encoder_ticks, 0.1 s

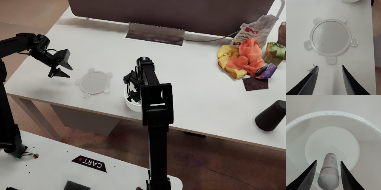R joints 25 120 94 -54 -7 -35, 396 -118 44, 9 17 -98, 85 -52 -1, 49. L joints 11 117 91 -60 40 85, 415 275 83, 16 -62 -77, -97 -26 1, 51. Camera -138 -290 832, 56 17 -81, 29 -96 0
2329,3409,3115,1429,1974,1650,49,2176,3376,3082,1364,2503,3015,51

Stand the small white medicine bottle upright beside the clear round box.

2329,3409,3115,1430,1974,1651,43,2176,3376,3082,1364,2503,3015,52
